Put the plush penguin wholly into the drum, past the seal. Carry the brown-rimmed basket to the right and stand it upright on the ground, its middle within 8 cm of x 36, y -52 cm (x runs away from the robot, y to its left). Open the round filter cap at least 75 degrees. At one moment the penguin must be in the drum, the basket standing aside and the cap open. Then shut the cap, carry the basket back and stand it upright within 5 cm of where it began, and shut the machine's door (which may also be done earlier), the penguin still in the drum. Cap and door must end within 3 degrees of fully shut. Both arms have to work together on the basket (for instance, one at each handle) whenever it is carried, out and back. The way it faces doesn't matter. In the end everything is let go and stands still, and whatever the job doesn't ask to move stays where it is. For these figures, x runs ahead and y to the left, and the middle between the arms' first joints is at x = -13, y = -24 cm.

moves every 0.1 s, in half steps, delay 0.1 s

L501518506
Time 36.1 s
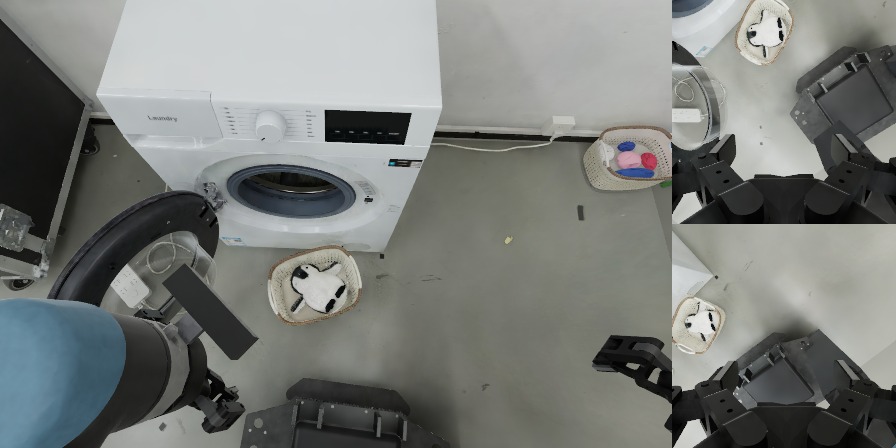C570 R587620240501600500572499431085 L462622246498600499573501431085

L501536510
L503580520
L501610526
L502640534498498500493
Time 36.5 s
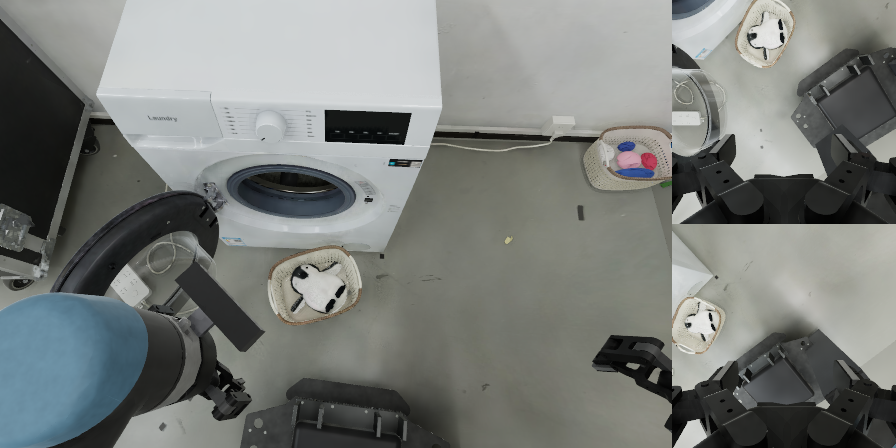C570 R587620240501600500572499431085 L462633250498600500573501431085

L501646536498498500493
L501652536498498500491
L500652534
L502652534500500500494
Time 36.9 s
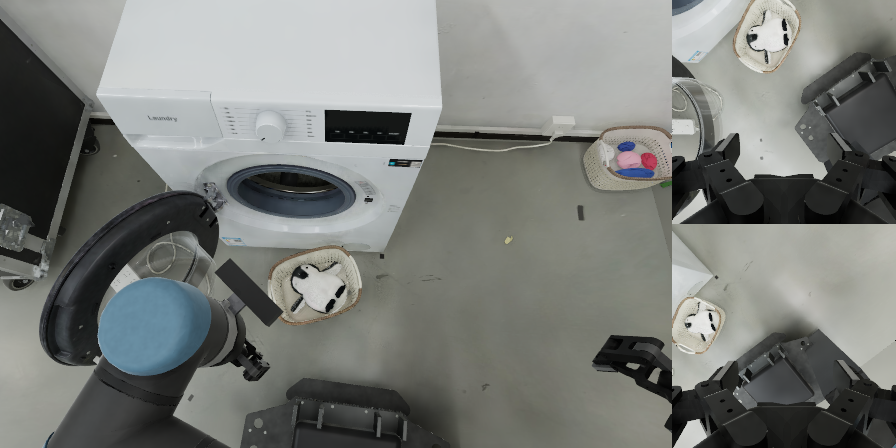C570 R587620240501600500572499431085 L463656256498600500573501432077

L502652534
L500652534498498500493
L500652532
L500654532498498500494
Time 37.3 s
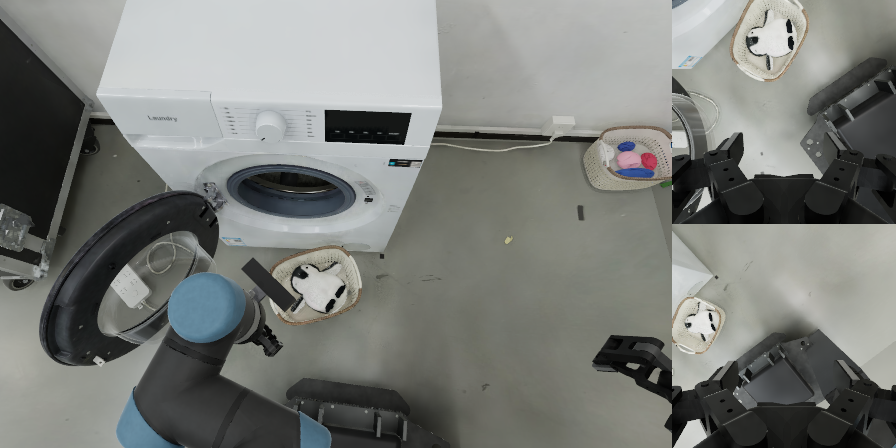C570 R587620240501600500572499431085 L464686265498600500574501433069

L500654532
L500652532498500500494
L500650532
L502650532498498498494
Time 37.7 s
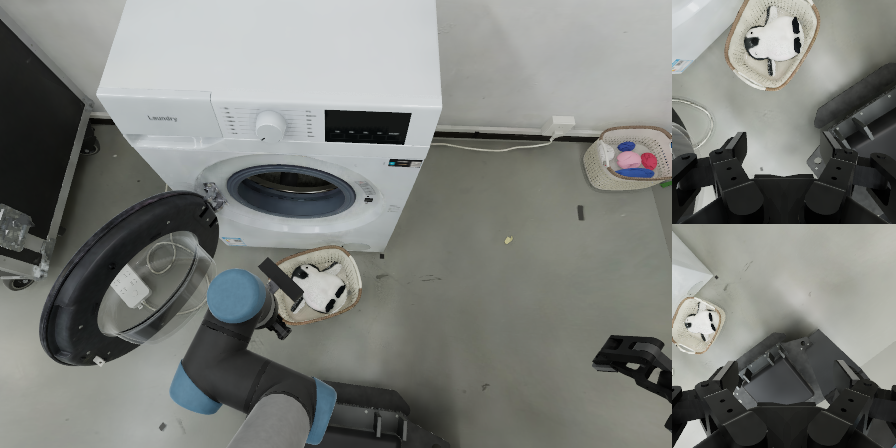C570 R587620240501600500572499431085 L465709271499600500574501433064

L500650534
L500650534500498498494
L500650534
L502650534500498500494
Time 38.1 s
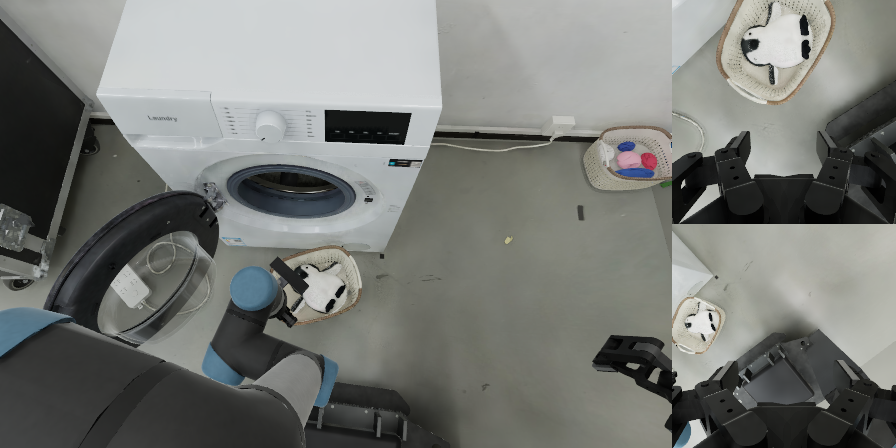C570 R587620240501600500572499431085 L465736278500600500575501433058

L502650534
L502650534498498500494
L500650534
L502648534498500500494
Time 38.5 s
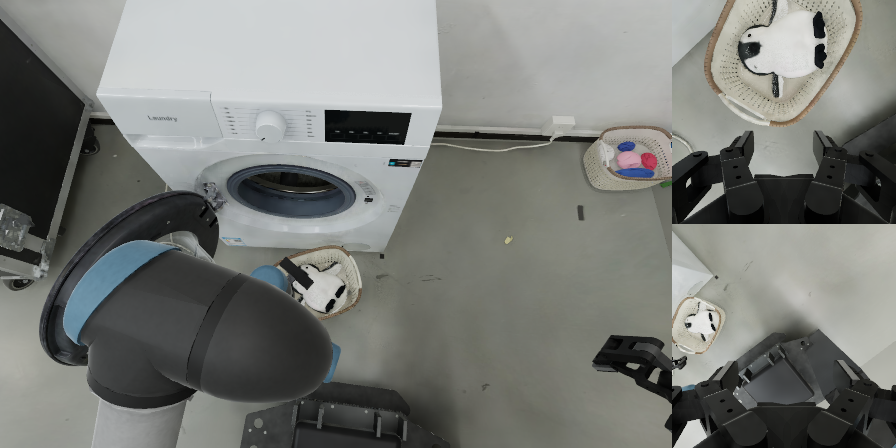C570 R587620240501600500572499431085 L466763285500600501575501434052

L502646532
L501626526500500500495
L499608522
L498574514
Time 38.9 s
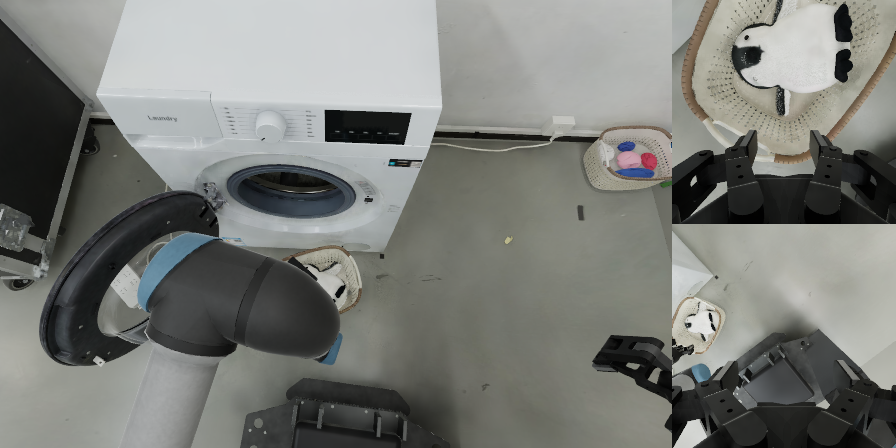C570 R587620240501600500572499431085 L467787292500600501575501434047

L497556508
L496528499
L497514494
L497504492
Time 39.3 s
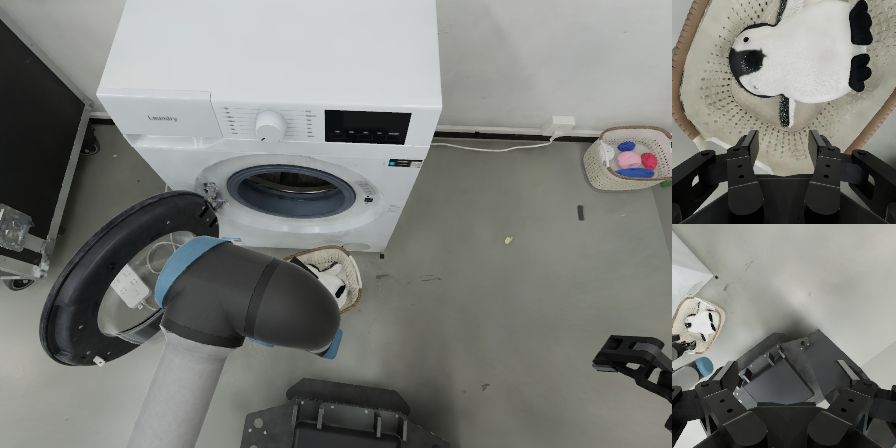C570 R587620240501600500572499431085 L467796294500600501575501434046

L497504492
L497504492
L497502492
L497502492
L497502494
L497502496
L497502496
L497502496
L499502496
L499502496
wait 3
L500516498
L501530496
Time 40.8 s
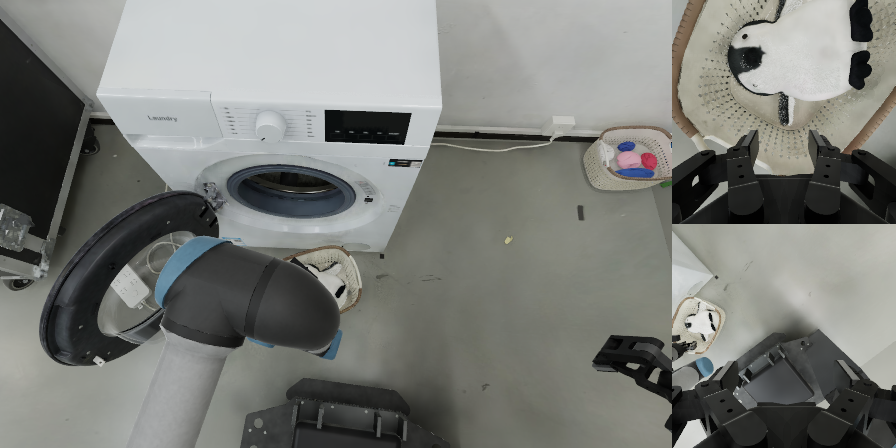C570 R587620240501600500572499431085 L467796294500600500575501434046

L501564496
L504584497
L504604499
L504606501
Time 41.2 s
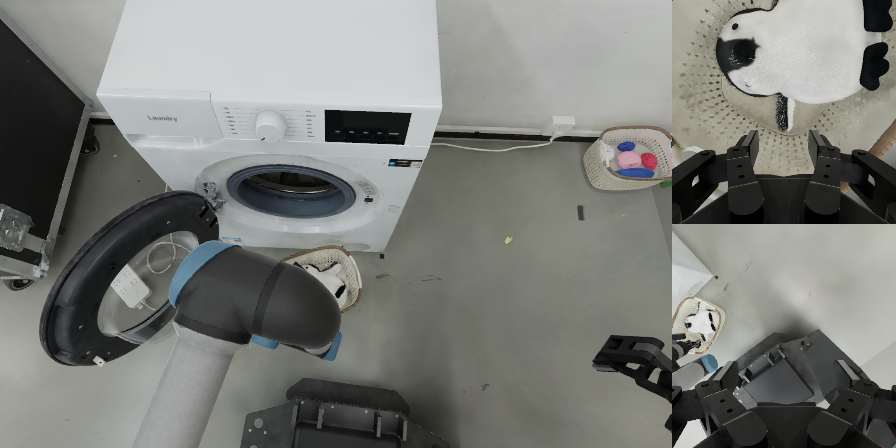C570 R587620240501600500572499431085 L467808293500600500575500434046

L502604502
L502600502
L502582502
L502570502
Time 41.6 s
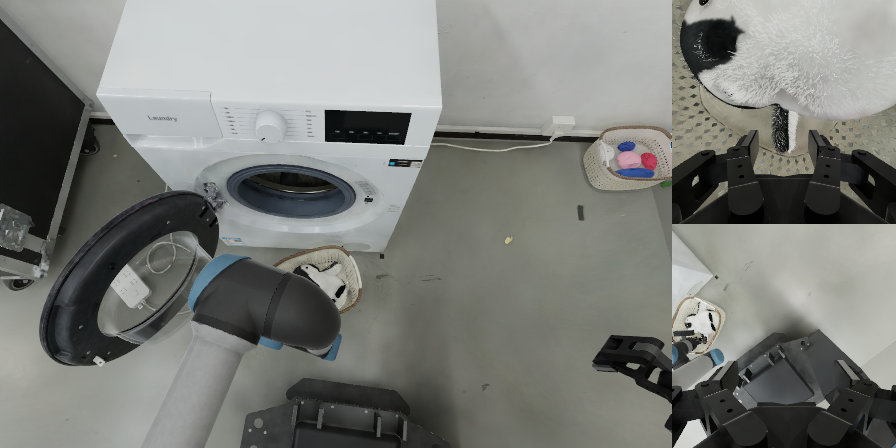C570 R587620240501600500572499431085 L467826293500600500575501434046

L502550502
L502542502
L502530502
L502524502
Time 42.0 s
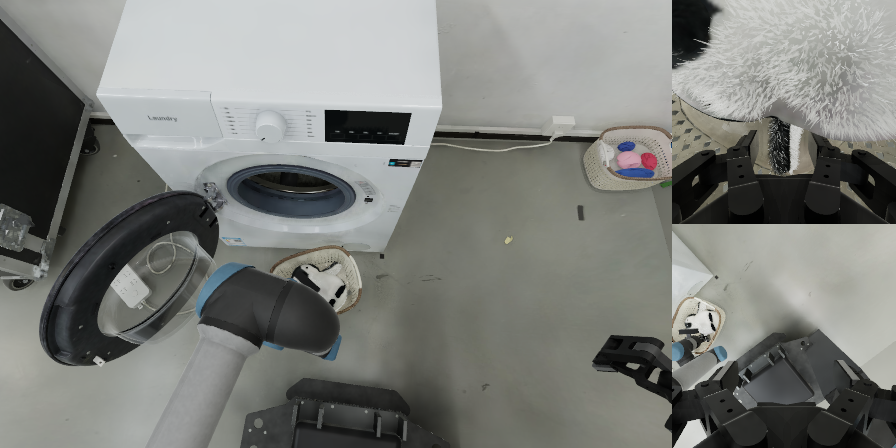C570 R587620240501600500572499431085 L467837293500600500575501434046

L502514500500498500494
L502508502500498500494
L502502502500500500460
L502500502500502500460
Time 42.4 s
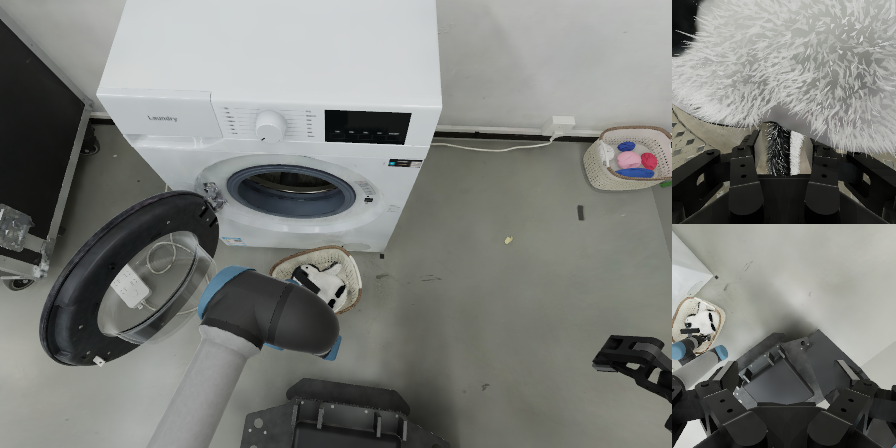C570 R587620240501600500572499431085 L467838293500600500576501435039

L502498500500500500461
L502498502500500500477
L502498502500500500482
L503498504500500500483
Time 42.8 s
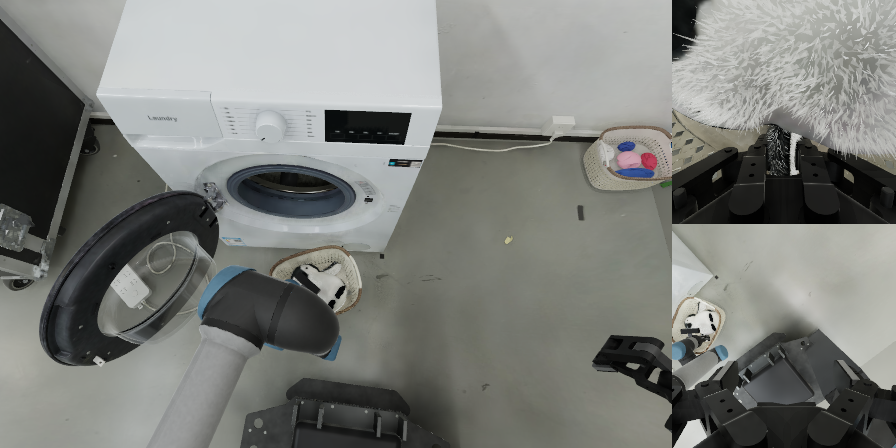C570 R587620240501600500572499431085 L467839292499600500576500435017

L503496504500500500483
L503496504
L503496504
L503496506
L503496506
L503498504
L503498504
L503498506
L503498506
L503498504
L503498504
L503498504
L503498504
L503498504
L503498504
L503498504
L503498504
L501498504
L501498504
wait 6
L500482500
L500464500
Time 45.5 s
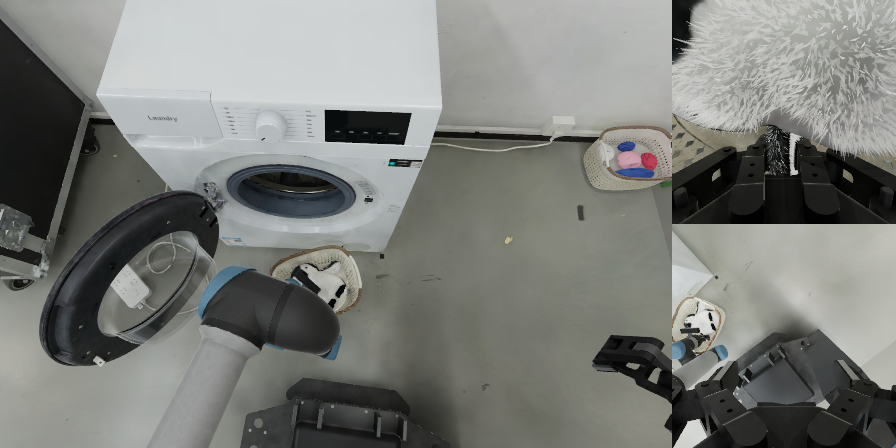C570 R587620240501600500572499431085 L467838293499600500576500435016

L500432500
L500412502500500498485
L500382500500500500486
L500366500500500500487
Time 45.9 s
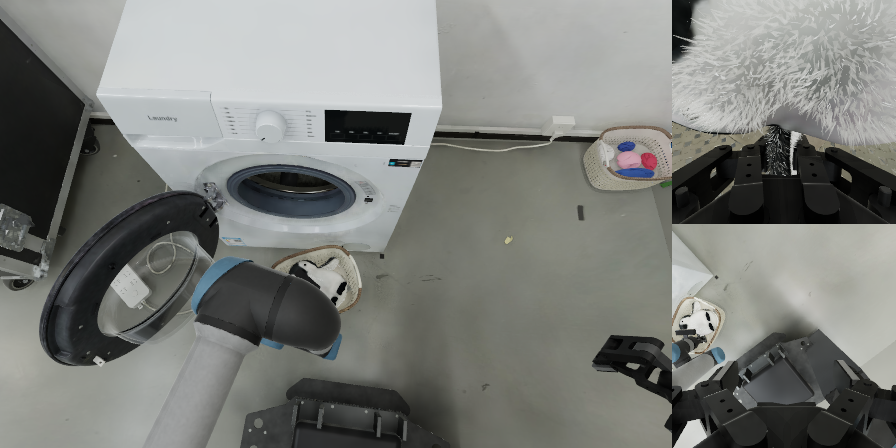C570 R587620240501600500572499431085 L467823293500600500576500435013

L500358500
L500362500
L500382498
L500398498
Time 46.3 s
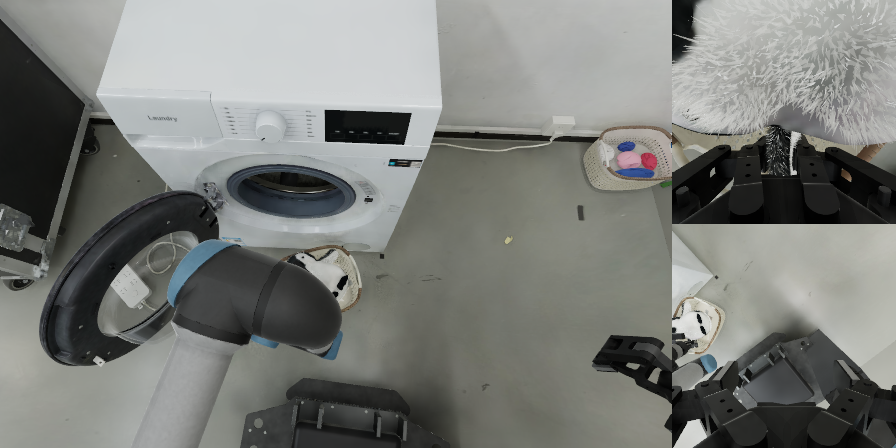C570 R587620240501600500572499431085 L467801293500600500576500435012

L500432498
L500450498
L499480496
L499490496
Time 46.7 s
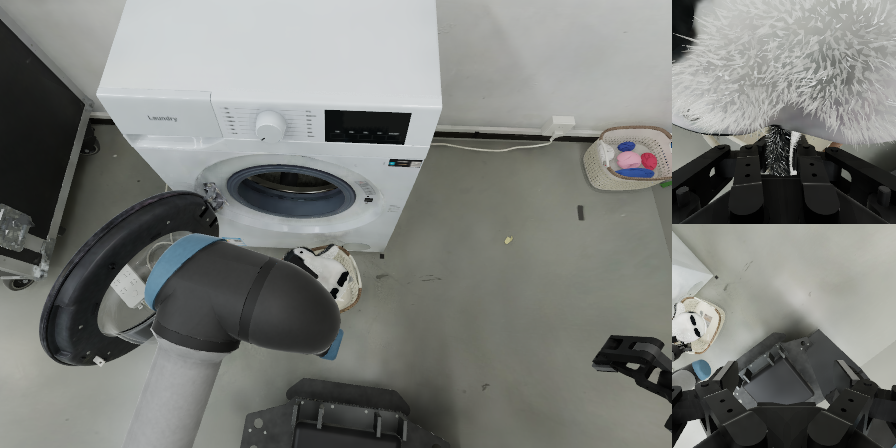C570 R587620240501600500572499431085 L468789293500600500576500435012

L497500496
L497502496
L499502496
L499502496
L499502496
L499502496
L499502496
L499502496
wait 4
L491488505507504495490
L484474514513508492490
L468444532530516484490
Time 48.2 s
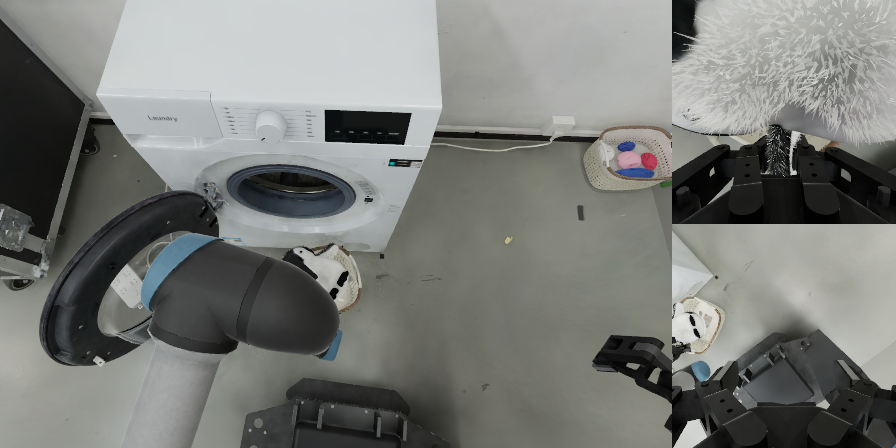C570 R587620240501600500572499431085 L467787294501600502575501434012

L458422550540520481490
L455400569551518475490
L460392580553510475490
L472392596551496471490
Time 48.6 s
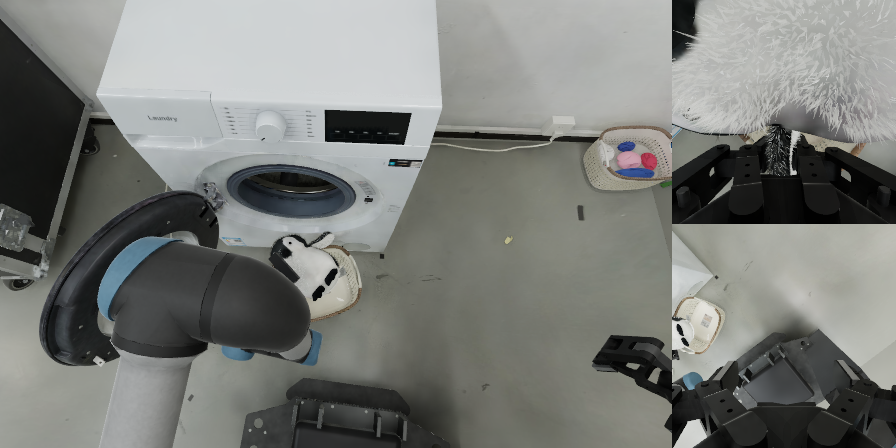C570 R587620240501600500572499431085 L459771304517594530568511427012

L480396606547486472490
L492408620543478472490
L498414625543476476490
L504432635542478482490
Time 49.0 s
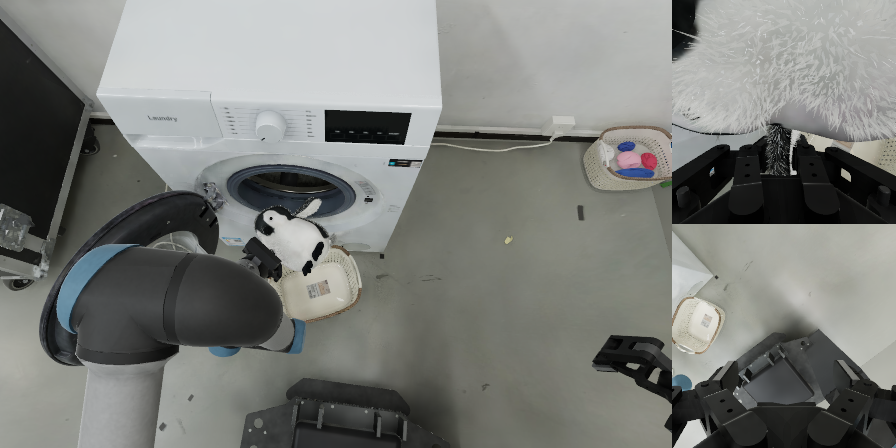C570 R587620240501600500572499431085 L457756321527580554576517437012

L504444635541480489490
L502460639540484499490
L502466639541484505490
L498474641545486520490
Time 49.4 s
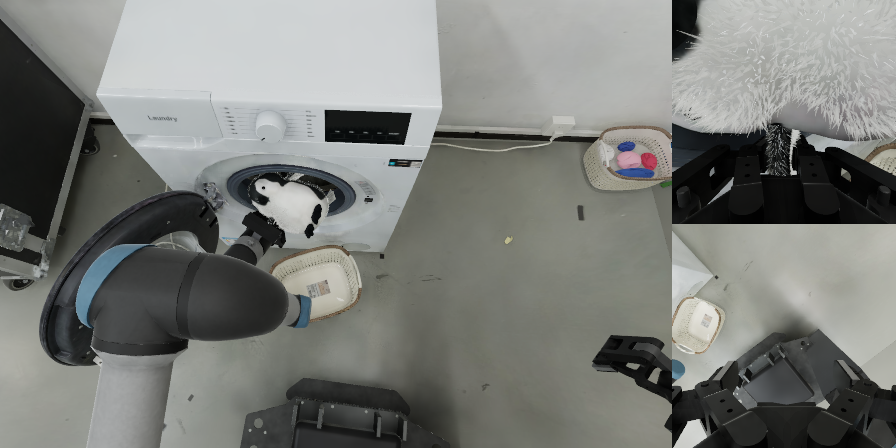C570 R587620240501600500572499431085 L458746346523561575584527452011

L494476640546484528490
L486480641541482537490
L482482640535482538490
L482502638515486540490
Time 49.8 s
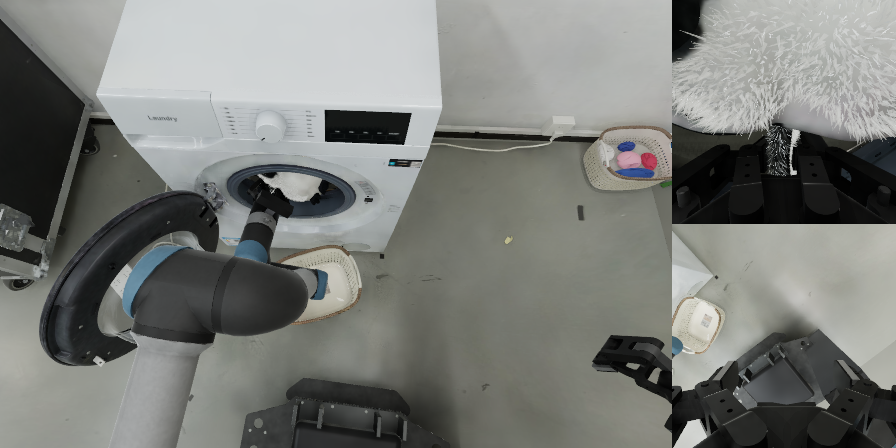C570 R587620240501600500572499431085 L457742371506541591581552471011

L483522633500490542490
L487552615477496539490
L488568596465502537490
L491586566451510527490
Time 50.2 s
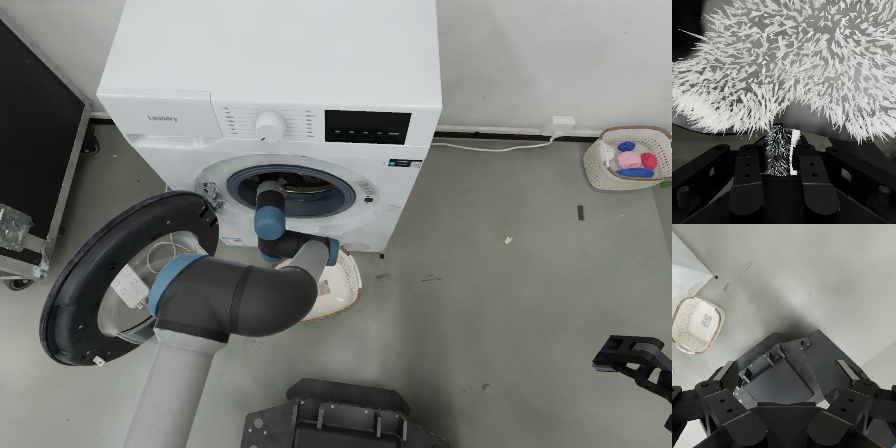C570 R587620240501600500572499431085 L454747394491543590566570473012

L488590550446512521490
L489590526445512513490
L488586518447512511490
L489572506456508506490
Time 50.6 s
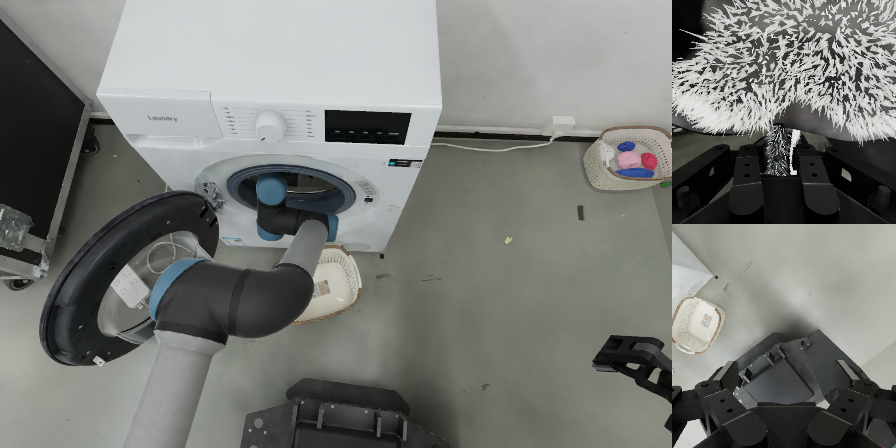C570 R587620240501600500572499431085 L453762403490569572555564446012

L490560501464506503490
L492542497474502501490
L492532499480502501490
L494518499490502499490
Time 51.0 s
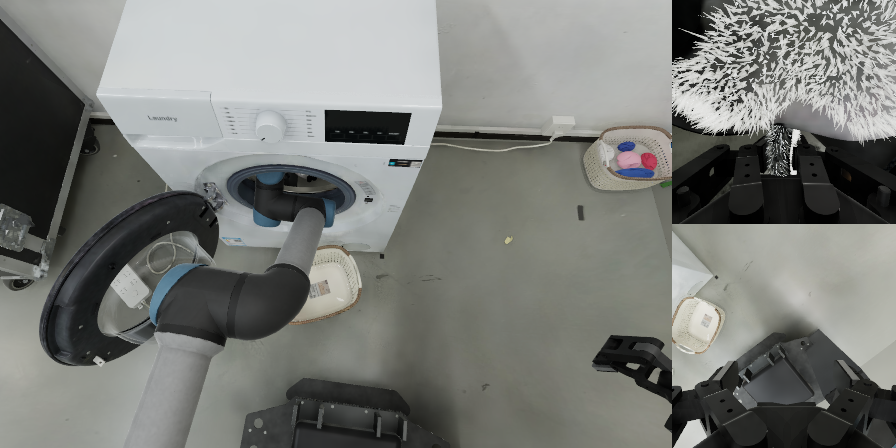C570 R587620240501600500572499431085 L452772403491584554551551431011

L494508499
L496502499
L494500501
L496500501
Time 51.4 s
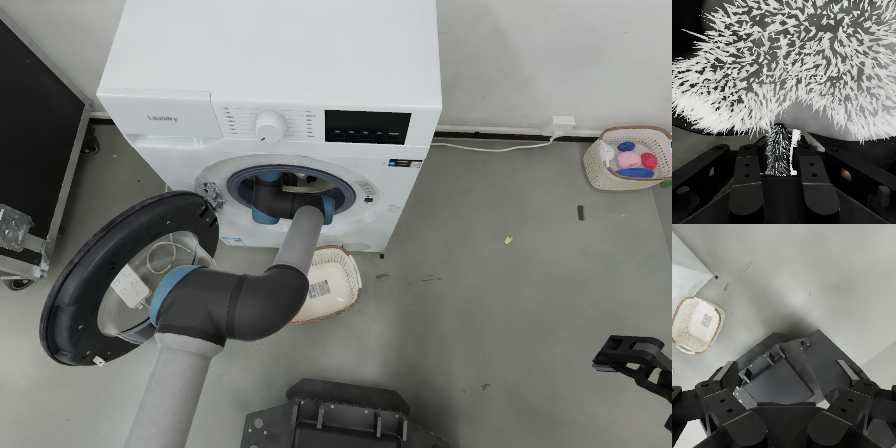C570 R587620240501600500572499431085 L452774403492584553551549429011

L496500501
L496502501
L496502501
L496502501
L496502499
L496502499
hold
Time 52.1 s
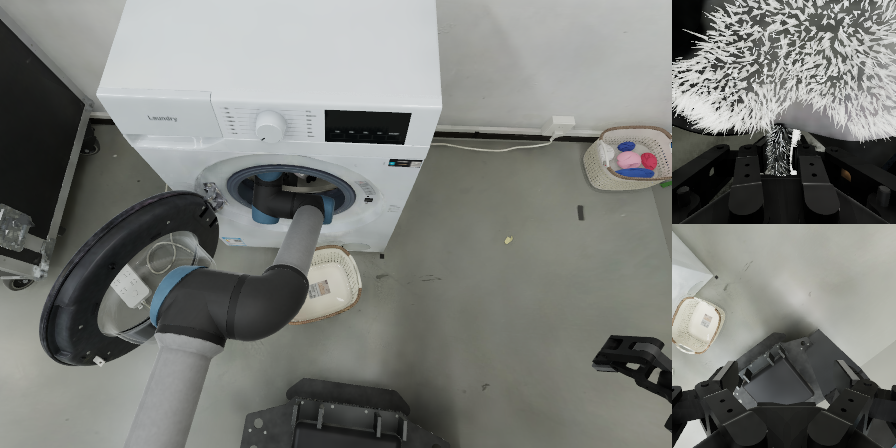C570 R587620240501600500572499431085 L452774403492585553551549429011

hold
hold
R495514507500498500500 L498498500500500500514
R489526511500496500500 L498496500500500500507
R475556525502490500500 L498494500500500500526
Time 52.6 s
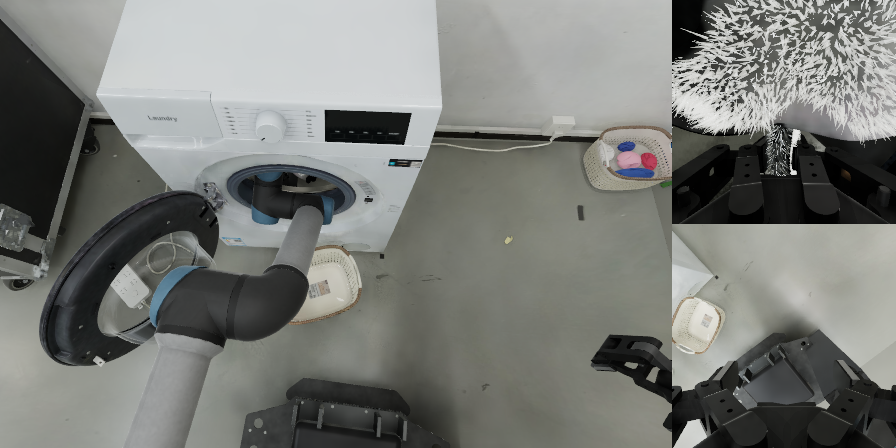C570 R587621240501600500573499431085 L451774403492585553551549429015

R467576537502486500500 L498492502500500500518
R456602548504480499495 L501486504504498501529
R454610550504480499495 L501482506506498501517
R450618553504478499493 L505458505522496499511
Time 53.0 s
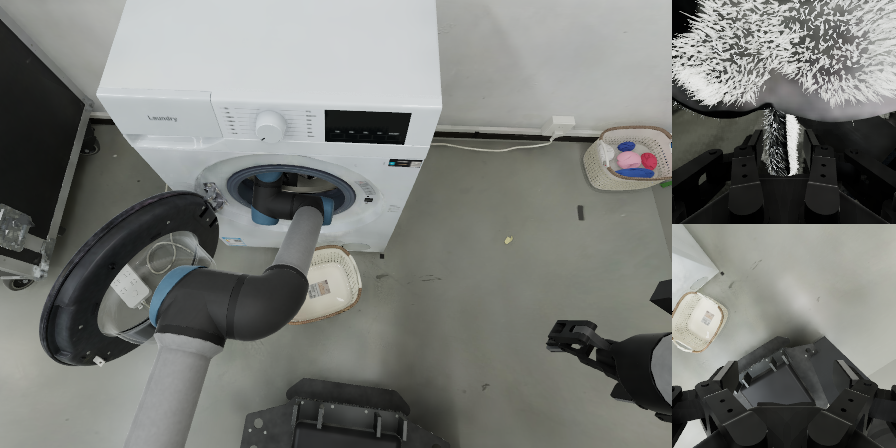C570 R581635247501600502579500438082 L451774402491584553551550430043

R450616553502480500500 L507436507538496499500
R450616553502478500495 L510410499554492495500
R450616553502480500500 L511400494558490492500
R450618553504478499500 L513392476558486484500
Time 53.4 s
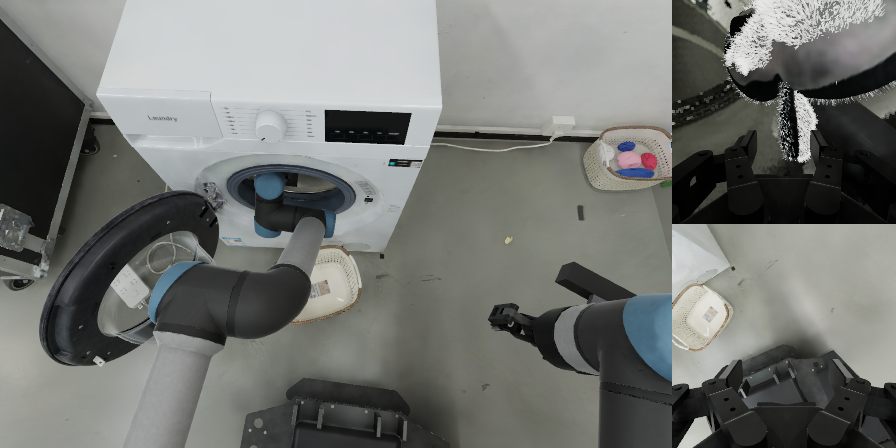C570 R572656257501600504586501449076 L451765402490570571554564445049

R450618553504478499500 L514392466558486480500
R450618551504478499500 L515400433553488471500
R450616551502480500500 L517410411546494466500
R448616551502480500493 L521440382523502459500
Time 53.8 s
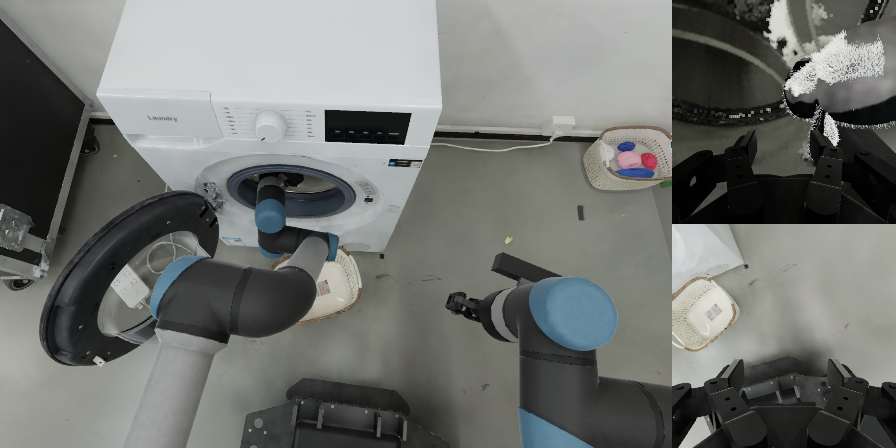C570 R563680268501600507593502463075 L453747390492540591569568476049

R449616553502478500493 L523462372504510457500
R449616555504478499491 L524490362480516458500
R451616555504478499500 L522500360468518460500
R451616555504478499500 L514510359459516465500
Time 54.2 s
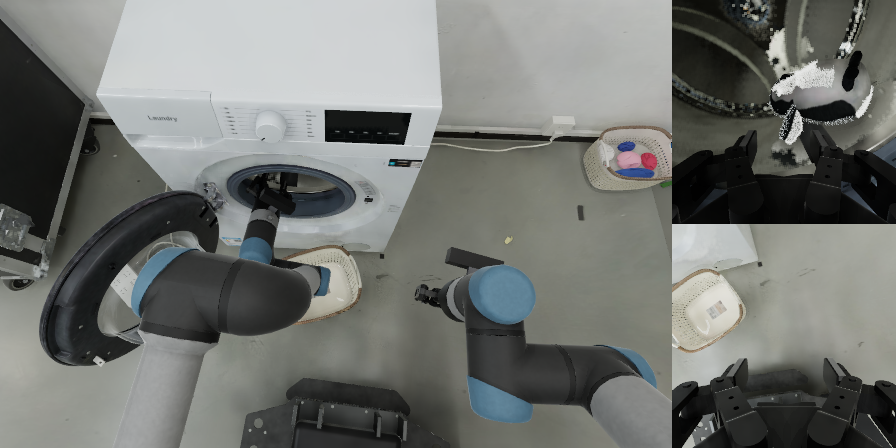C570 R555699276500600508596502474067 L457744368507544590581550469049

R451614557504478499500 L510512360456516470500
R449614557504478499500 L500518365457514481500
R449614557504480499500 L497522369459514491500
R449616557504478499493 L490534392461496497500
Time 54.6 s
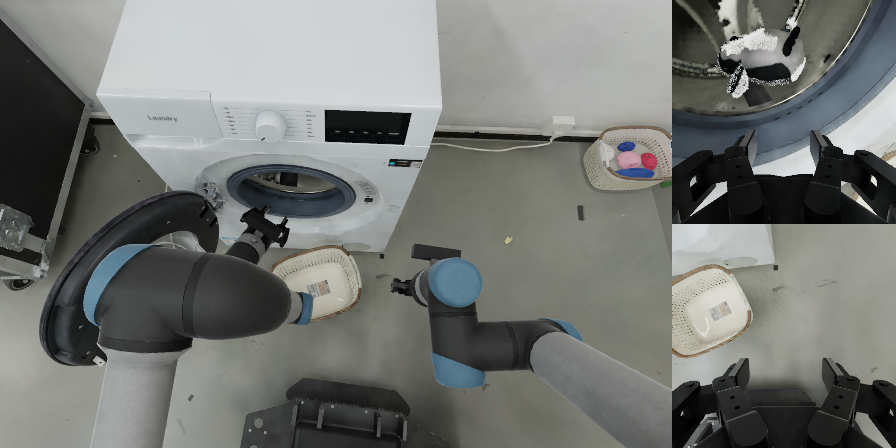C570 R546719286500599510599502487066 L458749342524564573583525451049

R451616557504478499493 L486542411462480499500
R449616557504478499492 L483552430462460501500
R449614555504480499500 L483554434462454503500
R449616555504480499500 L484556438460450503500
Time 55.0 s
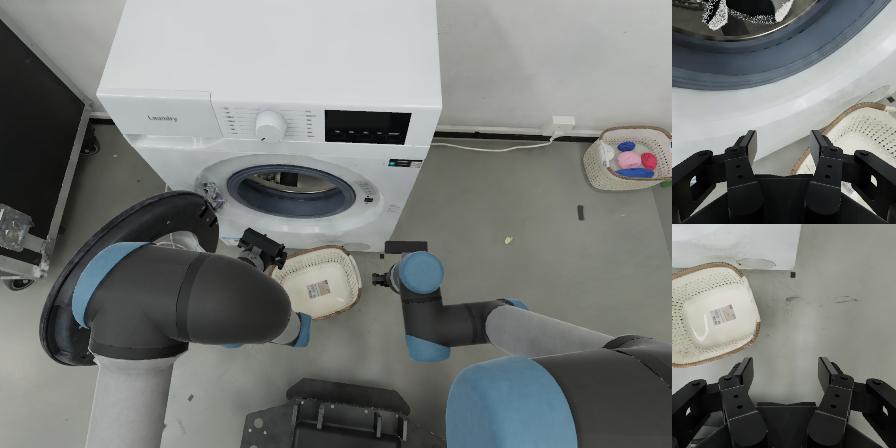C570 R537740296498599512600502500058 L455758325516580557590512458049

R451616555504478499500 L484556438460450503500
R449616557504478499495 L483558436460450503500
R449616555504478499495 L485558435460450503500
R450612553504480499493 L485556435460450501500
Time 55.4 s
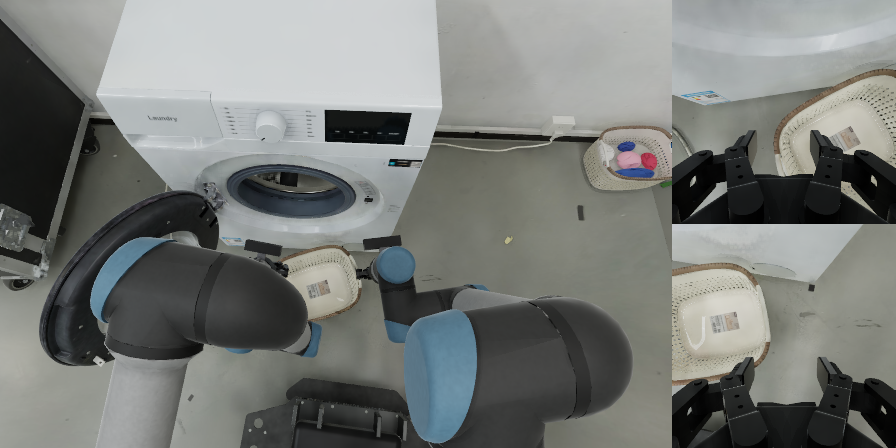C570 R529761305497599514599501513055 L451770313498593537599507486049

R452608551504480499500 L485556435460450501500
R459590544504482499500 L486554439462452503500
R466578535502486500500 L488554443464454503500
R477554523500490500500 L490542455472464502500
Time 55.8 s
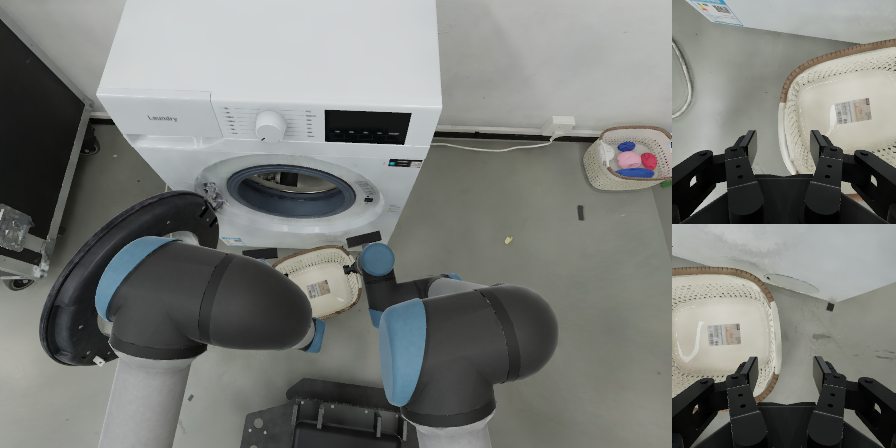C570 R521779314496599516597500525050 L448781301490599510598509515049

R482540516500494500500 L493532465480474501500
R489520508 L496514484490488501500
R494510503 L499506492496494501500
hold
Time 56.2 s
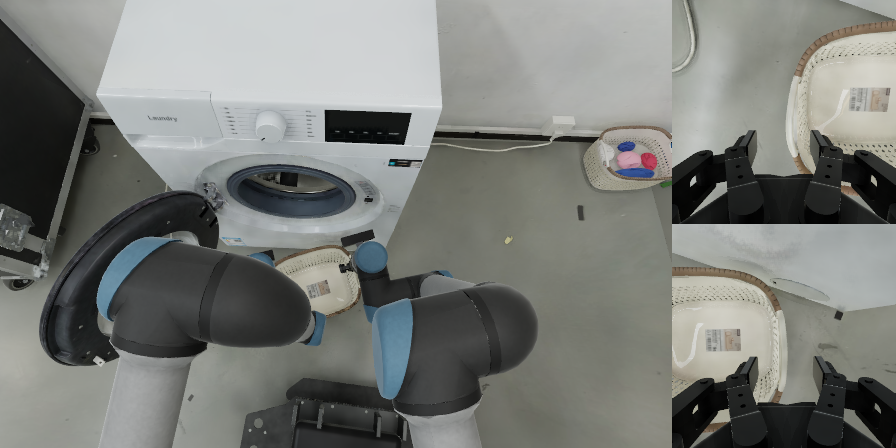C570 R518786317495599516596500528050 L447786295488599497595512528049

hold
hold
hold
R498516500 L500516502
R498532502 L500532502
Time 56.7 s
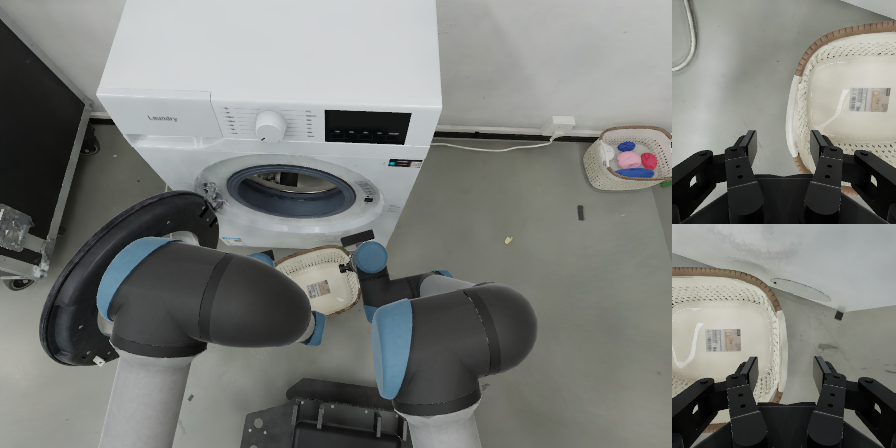C570 R518786317495599516596500528050 L447786295488599497595512529049

R498558502500498500500 L498558502
R498572502 L498572500
R500572502 L498574500
R500564502 L500566500
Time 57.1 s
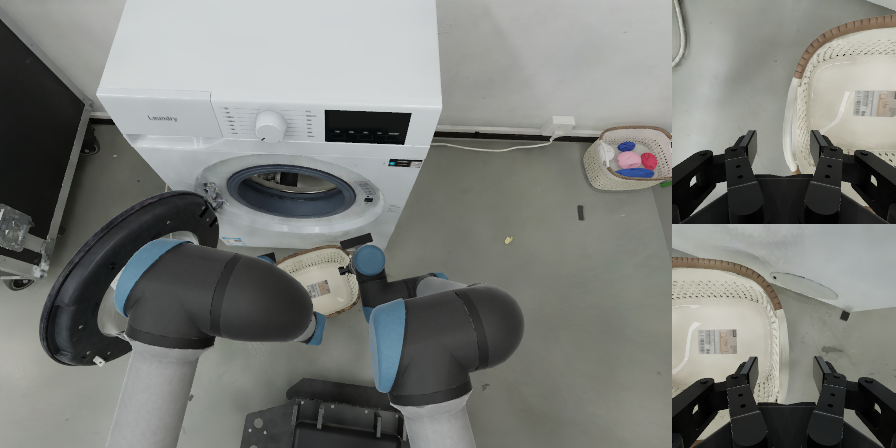C570 R518796317495599516596500529050 L447796296488599497595512529049

R500548502 L500550500
R500540502 L500542500
R500528500 L500530500
R500522500 L500524500
